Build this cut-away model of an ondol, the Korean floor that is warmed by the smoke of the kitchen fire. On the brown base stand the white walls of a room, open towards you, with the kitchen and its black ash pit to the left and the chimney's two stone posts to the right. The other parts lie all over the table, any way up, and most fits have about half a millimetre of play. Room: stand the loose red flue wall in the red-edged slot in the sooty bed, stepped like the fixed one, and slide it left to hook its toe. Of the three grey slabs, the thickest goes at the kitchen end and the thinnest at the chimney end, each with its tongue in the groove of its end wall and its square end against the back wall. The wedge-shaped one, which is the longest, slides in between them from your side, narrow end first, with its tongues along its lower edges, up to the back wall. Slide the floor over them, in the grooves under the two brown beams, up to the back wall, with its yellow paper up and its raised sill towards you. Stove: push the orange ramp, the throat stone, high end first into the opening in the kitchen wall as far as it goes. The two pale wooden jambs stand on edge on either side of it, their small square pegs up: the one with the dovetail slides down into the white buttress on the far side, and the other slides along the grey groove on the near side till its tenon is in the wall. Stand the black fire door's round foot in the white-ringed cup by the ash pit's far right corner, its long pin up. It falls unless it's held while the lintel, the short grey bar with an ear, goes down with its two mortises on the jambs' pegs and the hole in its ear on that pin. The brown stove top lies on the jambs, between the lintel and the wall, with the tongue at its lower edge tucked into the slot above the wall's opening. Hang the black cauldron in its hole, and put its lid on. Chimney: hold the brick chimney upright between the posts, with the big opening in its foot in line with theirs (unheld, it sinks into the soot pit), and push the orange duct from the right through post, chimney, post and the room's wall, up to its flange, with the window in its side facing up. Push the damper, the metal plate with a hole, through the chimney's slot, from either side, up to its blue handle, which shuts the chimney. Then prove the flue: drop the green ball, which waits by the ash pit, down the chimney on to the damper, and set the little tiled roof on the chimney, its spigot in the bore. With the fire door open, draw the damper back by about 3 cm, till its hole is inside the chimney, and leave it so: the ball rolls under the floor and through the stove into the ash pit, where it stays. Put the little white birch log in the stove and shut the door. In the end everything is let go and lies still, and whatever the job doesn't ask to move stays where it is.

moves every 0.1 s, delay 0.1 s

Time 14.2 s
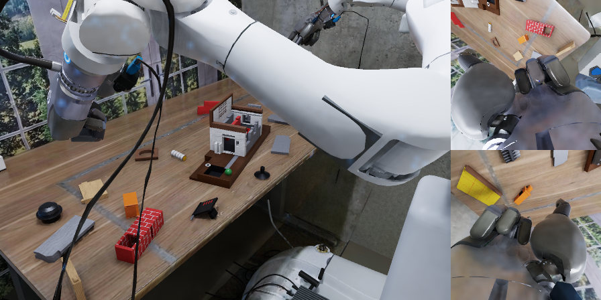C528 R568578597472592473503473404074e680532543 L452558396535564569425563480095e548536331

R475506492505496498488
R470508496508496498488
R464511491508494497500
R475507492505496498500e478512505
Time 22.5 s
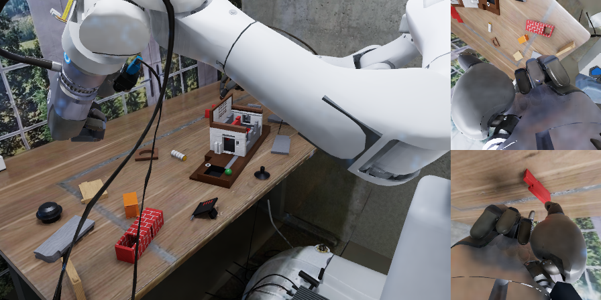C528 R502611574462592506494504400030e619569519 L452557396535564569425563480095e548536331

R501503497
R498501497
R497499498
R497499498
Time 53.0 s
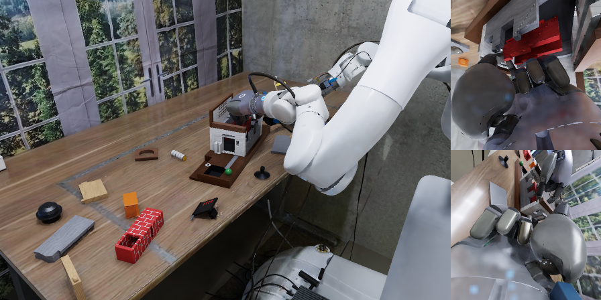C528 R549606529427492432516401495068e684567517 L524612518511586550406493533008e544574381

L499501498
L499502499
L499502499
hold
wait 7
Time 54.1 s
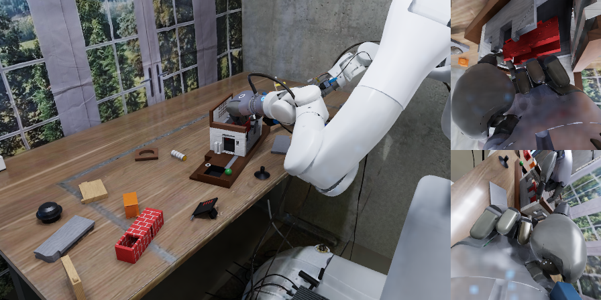C528 R549606529427492432516401495068e684567517 L524612518511586550406493533008e544574381

L500500499
L500499500
L500499500499500500514
L500499500499500500514
L500499500500500500509
L502498502
L502498502
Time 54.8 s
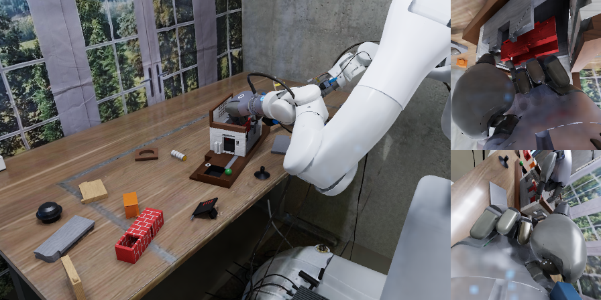C528 R549606529427492432516401495068e684567517 L523612518511586550406493532016e543574381

L502498501
L502498501
L502498501
L502498501
L502498501
L502498501
L502498501
L502498501
L501499501
L501499501
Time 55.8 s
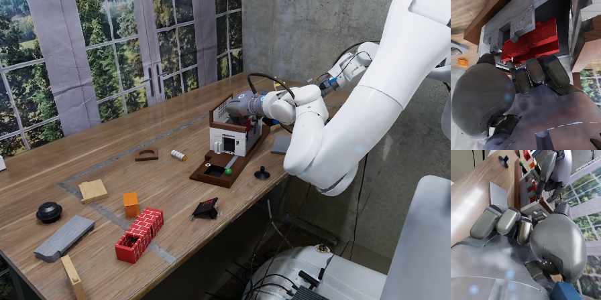C528 R549606529427492432516401495068e684567517 L523612518512586550406494533016e543574381

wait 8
L500496501
L500493501
L498487501
L497482501
L496477501
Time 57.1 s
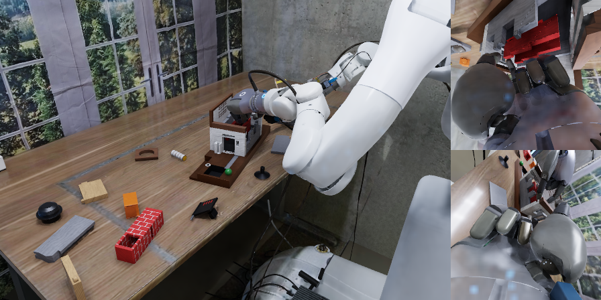C528 R549606529427492432516401495068e684567517 L524608518512586549406494533016e542573381

L497475500
L488466491
L479459482
L470464477
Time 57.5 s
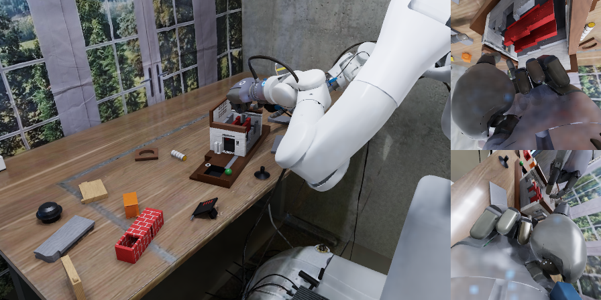C528 R549606529427492432516401495068e684567517 L522598514513586549406495534016e538570378

L470473476
L472481474
L480488481
L479490481500499501507
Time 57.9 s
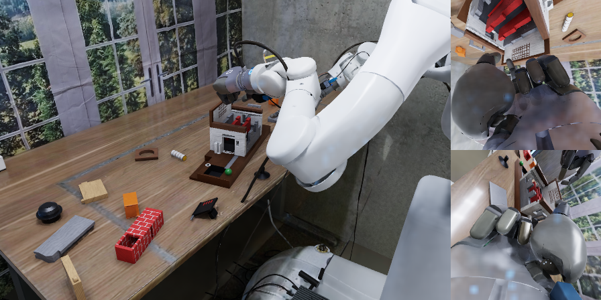C528 R549606529427492432516401495068e684567517 L512590506512586550406494533016e534563369

L478491476500500500507
L470488471
L477490480
L477492480499499502507
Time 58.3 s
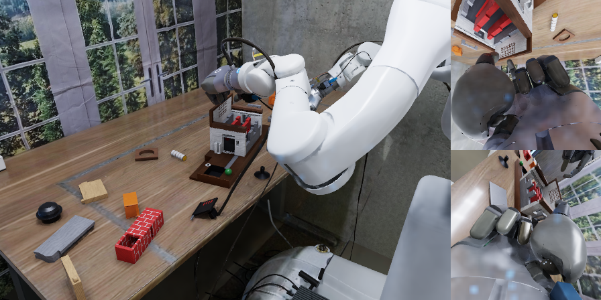C528 R549606529427492432516401495068e684567517 L505587497512586549406494533022e534557359

L477494476498500501507
L469492471498499502500
L477494480
L476495479498498502507
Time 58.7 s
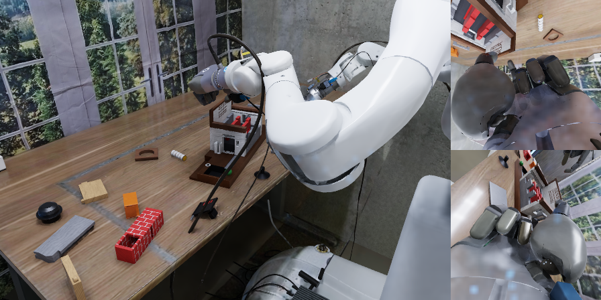C528 R549606529427492432516401495068e684567517 L497585489512587548406494534028e534550352

L476497475496499502507
L468496470495499503500
L478496479497500502500
L477497479497499502507
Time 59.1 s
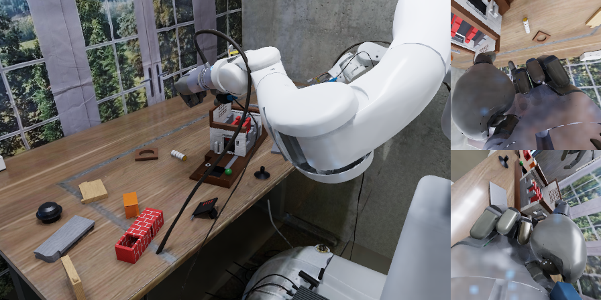C528 R549606529427492432516401495068e684567517 L489584480511589543406494535034e534543346

L476499475496499502507e506488488
L469498470495499502500e508489487
L478498479497499501500
L477498479497499502507
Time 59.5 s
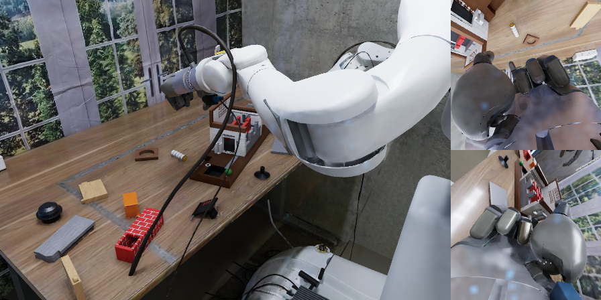C528 R549606529427492432516401495068e684567517 L481584472509592539406495535040e536538342

L477500475496500502507
L470501469495499502500e509500492
L479501479496499502500e510512496
L479500480498499501507
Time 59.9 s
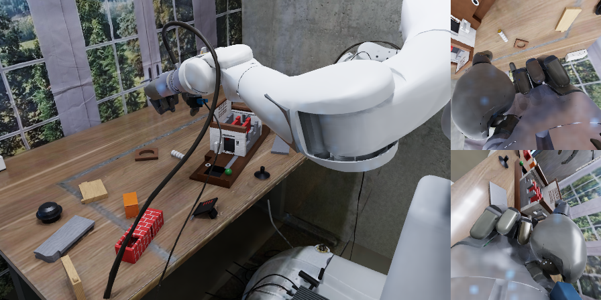C528 R549606529427492432516401495068e684567517 L473585463507594533407495535045e538536339

L477500477497500501507
L470501470495498502500
L479500479496499502500e505509499
L480501479496500502507e505513501
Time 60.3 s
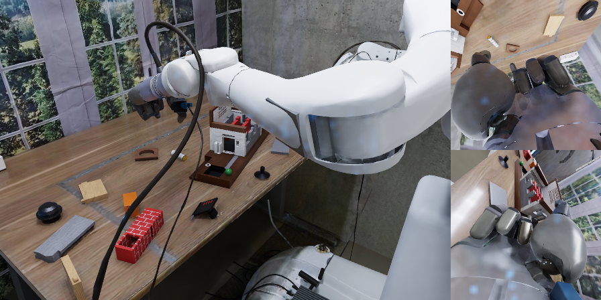C528 R549606529427492432516401495068e684567517 L465586454506596527407496536051e539536338

L476501477497500502507
L469500472496499503500
L479501480497499501500
L480503480496499501506e500506502
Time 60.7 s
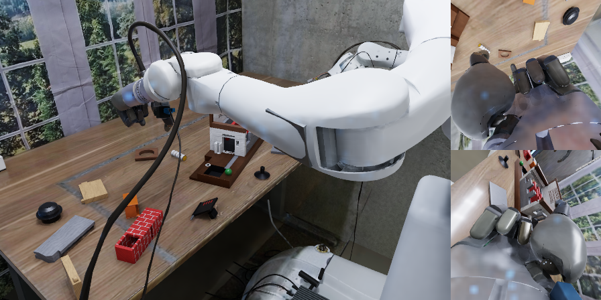C528 R549606529427492432516401495068e684567517 L457588446505597523407496537057e540538338

L476504476495499502506e499507503
L471502473496499503500
L479499481497499502500
L479501480496499502505
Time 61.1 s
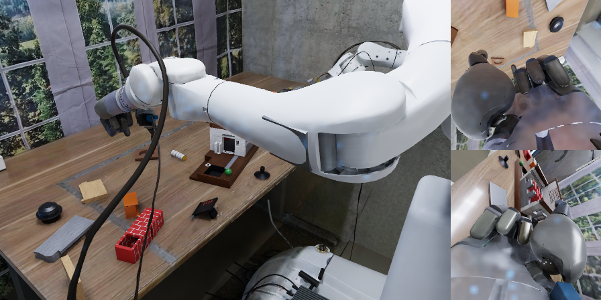C528 R549606529427492432516401495068e684567517 L449590437503598517407496536062e539539339

L477505477495500503505e495503505
L472508472494500503500e494505507
L481504482497499501500
L480503482497499501500
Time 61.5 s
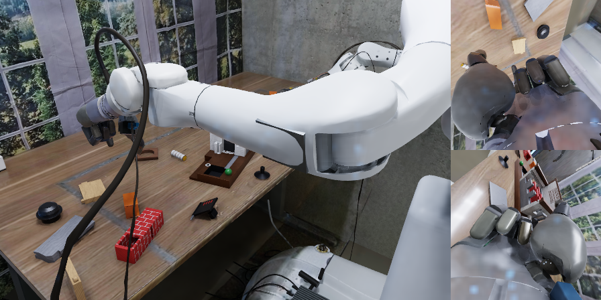C528 R549606529427492432516401495068e684567517 L442594428500599510407497537066e537539341

L478507478495500502500
L472509472494499503500e491502509
L480504482496500502500e494506508
L482506484496500502500
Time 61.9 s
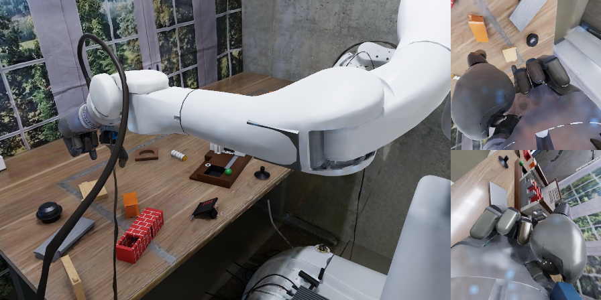C528 R549606529427492432516401495068e684567517 L434598420498600503407497538066e534539344

L478509480495500502500
L475512474494499502500
L482506483496499502500
L483508485496500502500
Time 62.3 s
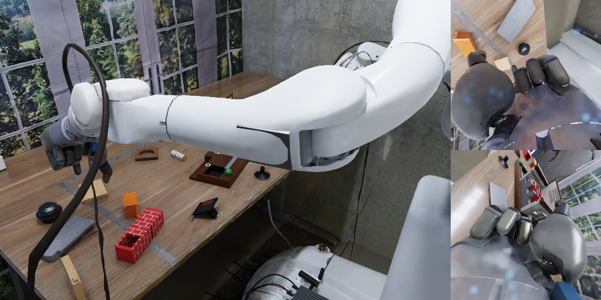C528 R549606529427492432516401495068e684567517 L427602412496600495408498538066e531539347

L480514481494500503500
L478516478494499503500
L484510486496500502500
L488510490496500501500
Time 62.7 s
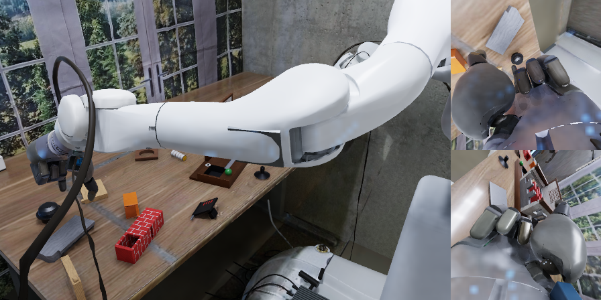C528 R549606529427492432516401495068e684567517 L420609404493599487408498539066e528540351

L489511492496500502500
L491511494496500502500
L493509495496500501500
L494506496
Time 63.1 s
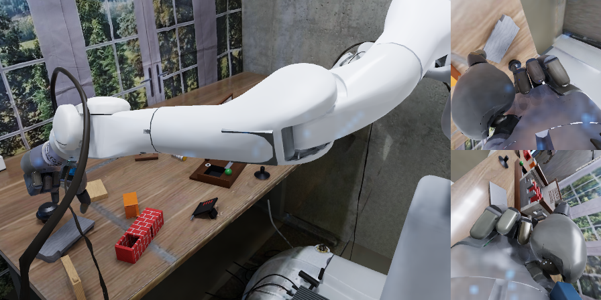C528 R549606529427492432516401495068e684567517 L417614401491598480408499539066e526541354

L495504497498499501500
L495504496
L496505497498500501500
L496505497
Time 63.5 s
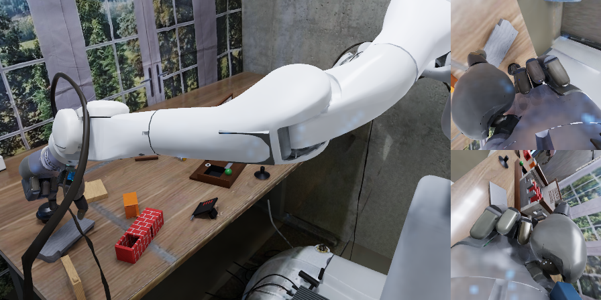C528 R549606529427492432516401495068e684567517 L416617400490597477408500539066e525541356

L495504497498500501500
L496501498
L498498500
L498497500
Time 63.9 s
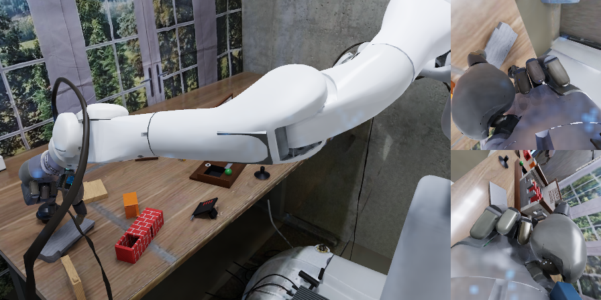C528 R549606529427492432516401495068e684567517 L415618399489596476408500539066e525541357

L498498500
L498498499
L498498499
L498498499
L498498499
L499498500
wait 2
L499509500501500501500
L499519499502501501500
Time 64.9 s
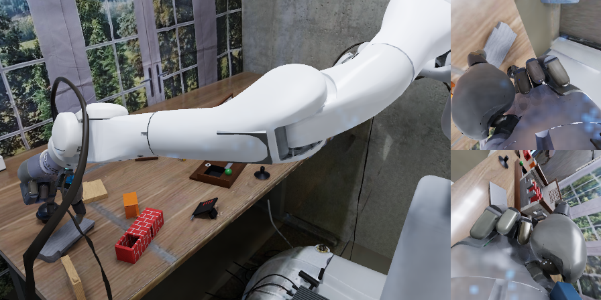C528 R549606529427492432516401495068e684567517 L414618400488596477408498539066e524542357

L501525497
L501522497501500499500
L499515498
L499513497
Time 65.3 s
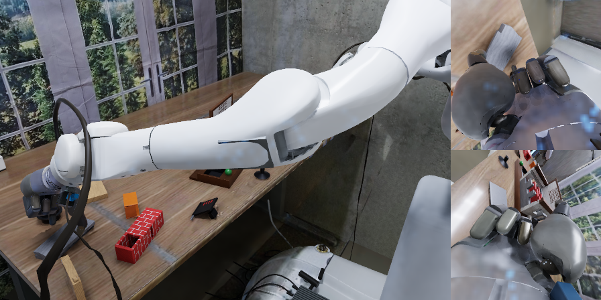C528 R549606529427492432516401495068e684567517 L415627398488597478408498540066e524544360

L499511498
L499510499
L499506499501500500471
L500502500501500500471
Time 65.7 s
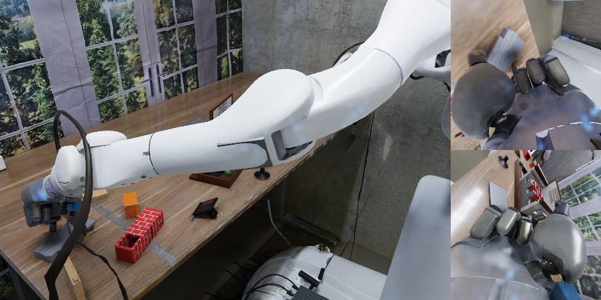C528 R549606529427492432516401495068e684567517 L414630398488597479408498540053e523545363

L500500499500500500488
L500500500500500500488
L500500500500500500488
L500497500
L500494500
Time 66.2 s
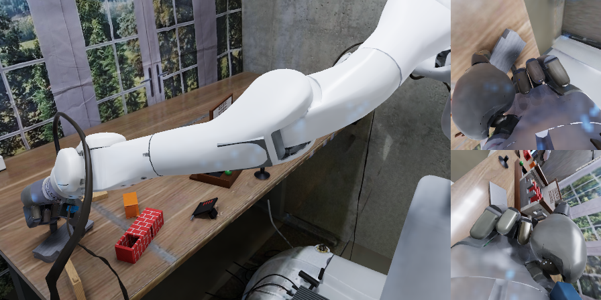C528 R549606529427492432516401495068e684567517 L414630398488597479408498540053e523544362

L500487500
L499481500
L499472500
L500466500
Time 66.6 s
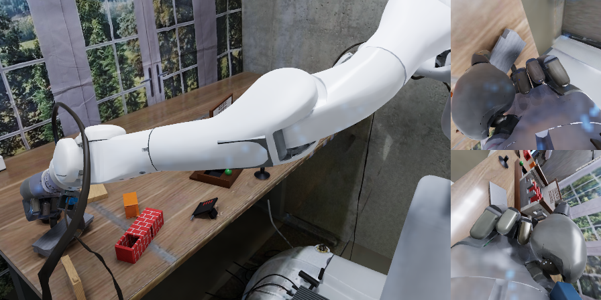C528 R549606529427492432516401495068e684567517 L415624398489597479408498540053e524543360

L499476499
L498491499
hold
hold
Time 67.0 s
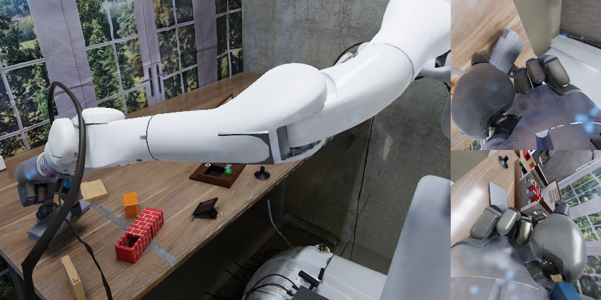C528 R549606529427492432516401495068e683567518 L414618398488597479408497540053e523541358

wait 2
R497487503494499503500 L504487505502498492490
R494474506487499507500 L508475511505495485490
R493471512485501509500 L508463523508494485490
R494475513485501509500 L511463530508494485490
R495482510486501508490 L514470532507495487490
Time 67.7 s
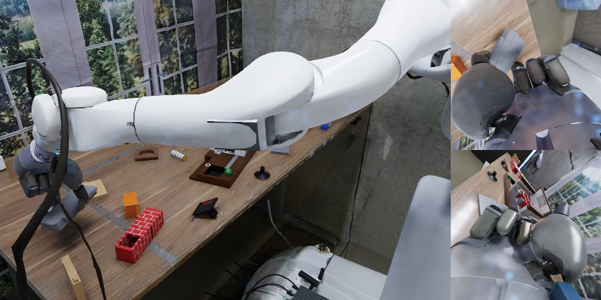C528 R547595531430470435527405515069e681567519 L421609405513598485407518534053e520538362

R495487509488501507490 L514475531506496489490
R495489506489500506500 L515478530505497490490
R495490506490500506493 L516479531505497490490
R496491506490500506493 L516480531505496491490
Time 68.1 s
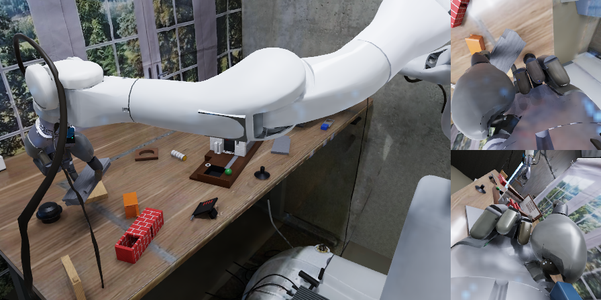C528 R545590534434454441536411529056e677569520 L428601416530595493410531530053e518538366

R496492506489500506500 L517481531505497491490
R497495504493500504500 L512487521504498494490
R496496503493500504492 L512488521503498494490
R496494504491500505492 L516486525504497492490
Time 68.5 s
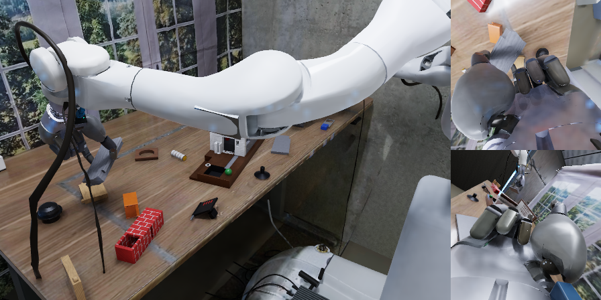C528 R544587536437443446542418538048e674570520 L434596424541591499412540527053e518539368

R495494505489500506500 L519484531505498491490e498497502
R497497503493500504500 L511488521503499495490e498494499
R496498503493500504494 L512491517501498495490
R496496504491500505493 L517490523503497492490
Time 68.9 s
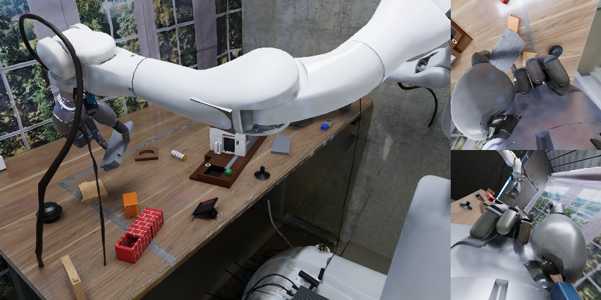C528 R543585538442433454547426547042e670572520 L440591434550586505416548526053e517539369

R495497505489500506500 L521487530504498491490
R496498503492500504500 L513490521503499494490e497494501
R496499502493500504500 L513489522503499495490e497492499
R496496503491500505500 L516491522502497493490
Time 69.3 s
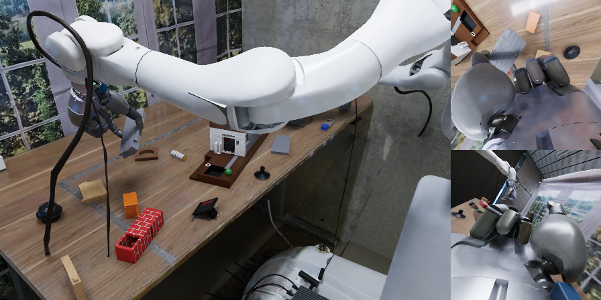C528 R541584540447424462552435556038e666573520 L446587443559580510421555526053e516539370

R494498503490500506500 L521489529503498491490
R495498502493500504500 L514492521502499494490
R494498501493500503500 L514491522502499495490e497493501
R494495502491500505500 L518490526503497493490e496492500
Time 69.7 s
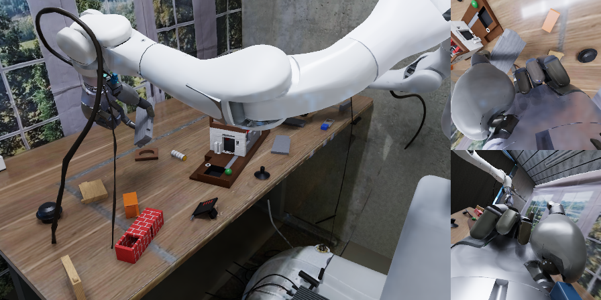C528 R540583541451418471556445562038e662575519 L453584453567573515426562525053e515538372

R494494502489500506500 L520490528503498492490
R495496501493500504500 L513494518502499495490
R494492499493500504500 L515493521502499494490
R492487499492500505500 L519491526503497492490e496495505
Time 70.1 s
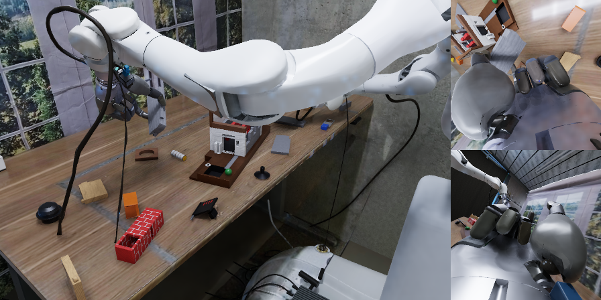C528 R538580542457412481559456567038e657576518 L459581461572566520431568524053e514537374

R491484498490500506500 L523489532504498491490e496494506
R494489499493500504500 L513494518501499495490
R497497499 L513494519502499495490
L518491526503498493490
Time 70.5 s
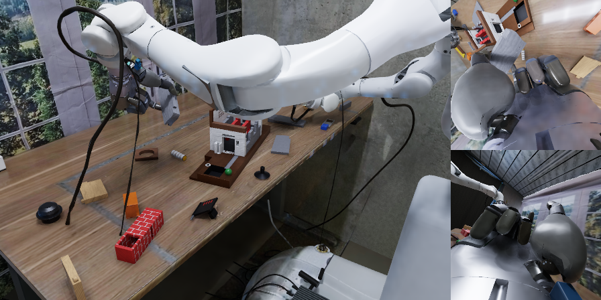C528 R536576541462408489562466571038e655577517 L466578471578558524438574525053e513536376

L523490532504498491490e497498509
L515492522503498495490e497495504
L514495519502498495490
L517493524502498493490
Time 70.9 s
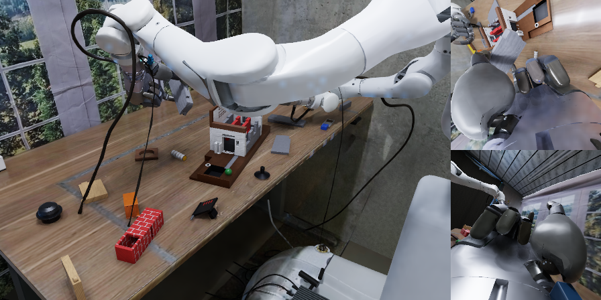C528 R536576541462408489562466571038e654577517 L472576480582549530444579526053e512536380

L523491531504498491490
L516492522503499494490
L515494520503499494490e498499507
L517493525503497492490e499500510
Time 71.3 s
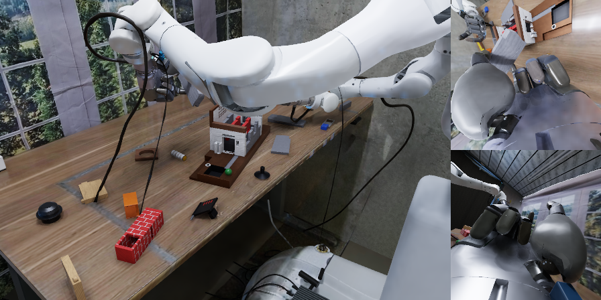C528 R535576541462408489562466571038e654577517 L480573490586538534452583528053e512538384

L521493529503497492490
L516495521502499495490
L516494521503499494490
L518494525503497492490
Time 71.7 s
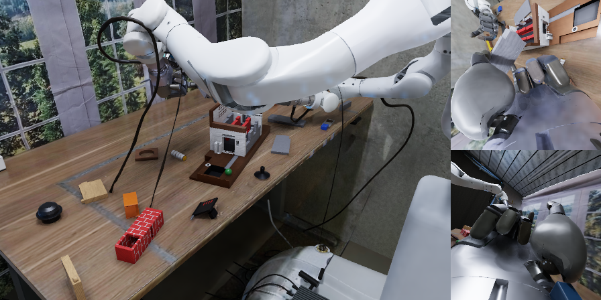C528 R535576541462408489562466571038e654577517 L486571500588530538459586529053e513539389

L523493530504497490490
L516495520503499493490
L516495520503499493490
L516495525503497492490
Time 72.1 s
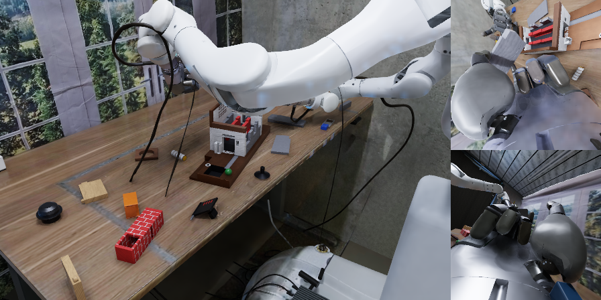C528 R535576541462408489562466571038e654577517 L493569509589519541467589531053e514543395

L523494530504497490490
L516496519503498493490
L515497519503498493490
L517496525503497491490
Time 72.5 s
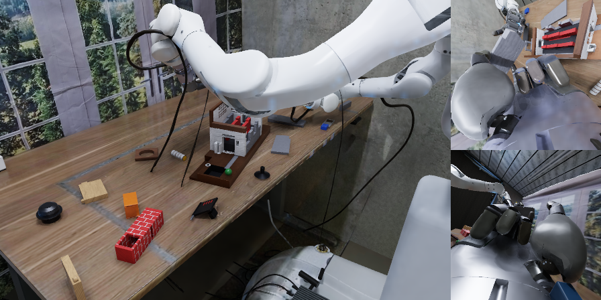C528 R535576541462408489562466571038e654577517 L499567519589508545475591533053e517547401

L524495530504497489490
L515496520503498493490
L514496519503498493490
L516496525503497491490
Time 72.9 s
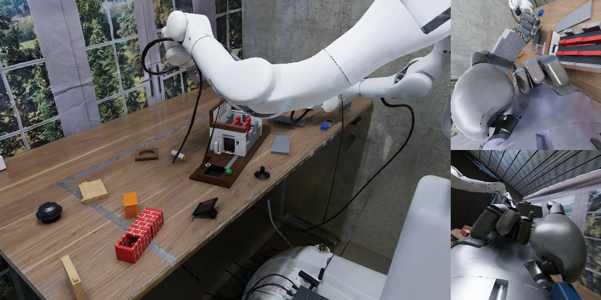C528 R535576541462408489562466571038e654577517 L506566528587497549483592536053e520551407

L523496528504498489490
L516497519503498492490e507506509
L512498515502498494490e505504506
L509500514501498495490
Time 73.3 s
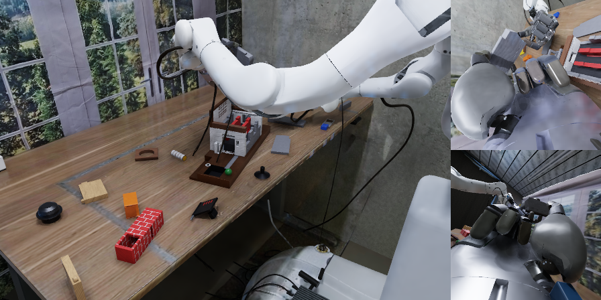C528 R535576541462408489562466571038e654577517 L513565537585485551492592539053e524554413

L512498514502499494490
L510497512502499495490
L506498509502499496490
L505498507501499497490
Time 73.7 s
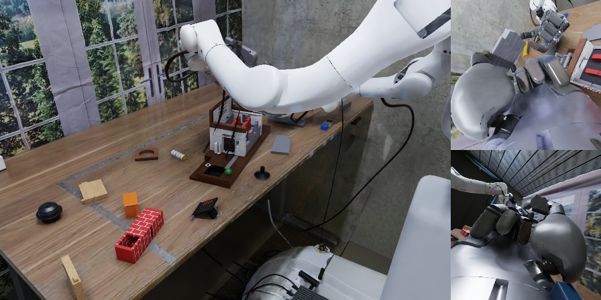C528 R535576541462408489562466571038e654577517 L517564542583479552497591541053e527555416

L504499506501499497490
L505498506501499497490
L505499506501499497490e500500499
L505499505501499497490e499500499
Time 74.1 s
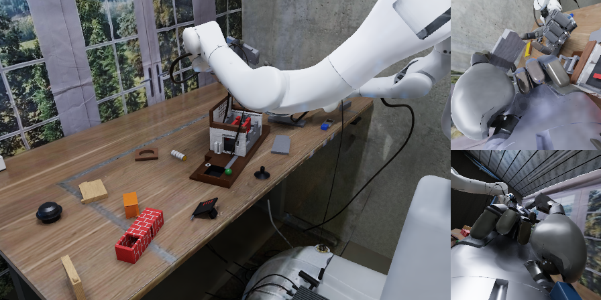C528 R535576541462408489562466571038e654577517 L519563545581475553500590543053e528555418

L502502502
hold
hold
hold
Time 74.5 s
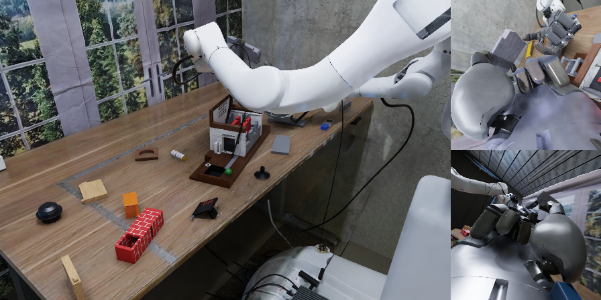C528 R535576541462408489562466571038e654577517 L519563546581475553500591542053e528555417

hold
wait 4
R496490498500501499500
R492480495500502499500
R493478495500502500500
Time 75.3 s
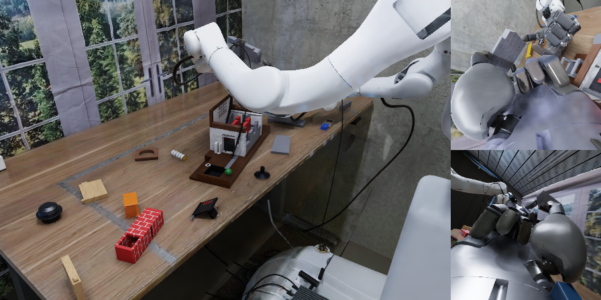C528 R533573541461409490562466570038e655578515 L519563546581475553500591542053e528556417

R494482496499502499500
R495486498
R497488498
R497491499
